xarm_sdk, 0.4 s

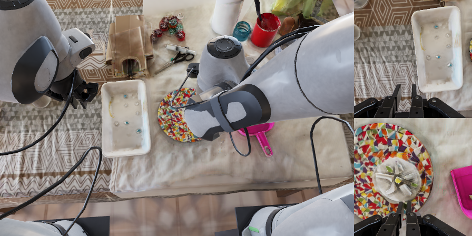R 344 -130 71, 0 -1 -100, -3 -100 1, 8. L 346 221 206, 0 1 -100, -5 -100 -1, 21. Camera -3 -2 863, 41 -5 -91, -6 -100 2
right.set_servo_cartesian([344.4, -130.1, 70.8, 179.3, 0.1, -1.5])
right.set_gripper_position(82)
left.set_servo_cartesian([345.7, 221.0, 205.9, -179.7, 0.1, -3.1])
left.set_gripper_position(200)

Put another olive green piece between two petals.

right.set_servo_cartesian([350.3, -116.5, 53.3, 179.8, 0.1, -3.0])
right.set_gripper_position(0)
left.set_servo_cartesian([345.5, 220.9, 205.9, -179.7, 0.1, -3.2])
left.set_gripper_position(206)
